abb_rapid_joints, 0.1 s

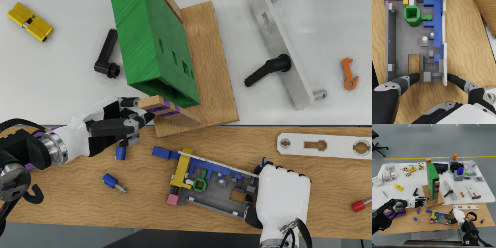R joints -13 -3 48 101 -135 3 -42, 274 -109 24, 8 42 -90, 98 -18 0, 38, tips -3 107 205, -4 165 212, -13 120 143, -34 125 144, -52 130 146. L joints -13 15 -57 -91 37 9 44, 373 54 125, 22 -97 -7, 57 19 -80, 0, tips 11 126 201, 12 147 205, 20 119 144, 41 125 145, 59 131 146. Camera 317 -162 859, 6 22 -97, 12 -97 -21
T_ROB_R: MoveAbsJ [-13.0,-3.0,47.9,100.6,-134.7,2.5,-41.7], vmax, fine, tool0;
T_ROB_R: g_MoveTo 37.8;
T_ROB_R: Set_thumb [-2.8,106.7,204.9];
T_ROB_R: Set_index [-4.0,164.7,211.8];
T_ROB_R: Set_middle [-12.8,120.2,143.4];
T_ROB_R: Set_ring [-33.8,124.5,144.4];
T_ROB_R: Set_little [-51.9,130.4,146.2];
T_ROB_L: MoveAbsJ [-13.4,15.2,-56.7,-91.2,37.1,9.5,44.3], vmax, fine, tool0;
T_ROB_L: g_MoveTo 0.0;
T_ROB_L: Set_thumb [10.6,125.7,201.4];
T_ROB_L: Set_index [11.8,147.2,204.6];
T_ROB_L: Set_middle [20.2,119.3,143.9];
T_ROB_L: Set_ring [40.6,125.4,144.9];
T_ROB_L: Set_little [58.5,130.7,145.6];

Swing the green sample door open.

T_ROB_R: g_MoveTo 45.6;
T_ROB_L: MoveAbsJ [-17.4,16.0,-56.8,-88.9,29.3,16.1,44.5], vmax, fine, tool0;
T_ROB_L: Set_middle [20.2,119.3,143.8];
